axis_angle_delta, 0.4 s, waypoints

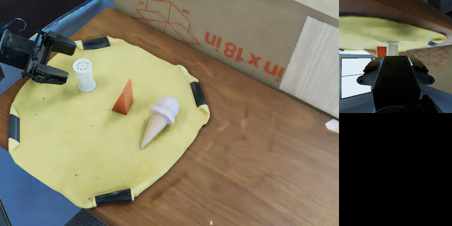R 288 257 49, 48 -77 -42, 85 53 1, 55. Camera 13 -152 549, 47 35 -81, 59 -81 0

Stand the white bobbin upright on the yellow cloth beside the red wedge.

position: -1.3 1.7 2.9; rotation: -0.32 0.68 -0.66 2.1; gripper: 5.6
